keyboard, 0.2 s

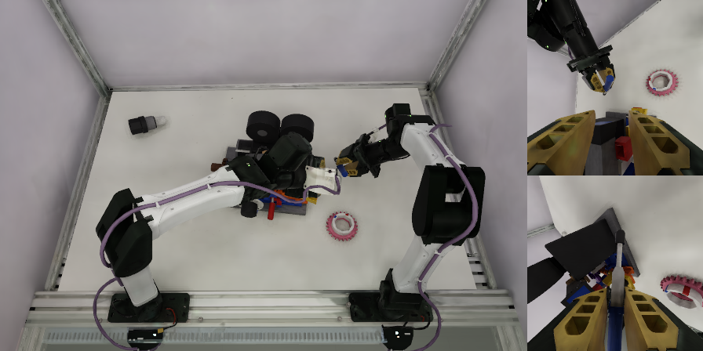R 196 835 505, -73 68 7, 55 65 -53, 16. L 121 757 431, 67 64 37, -11 58 -81, 41. Camera 966, -2 87 49, 100 2 0

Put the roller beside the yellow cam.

R> x16 L> d9 f4 s3 i2 e2 j1 x1
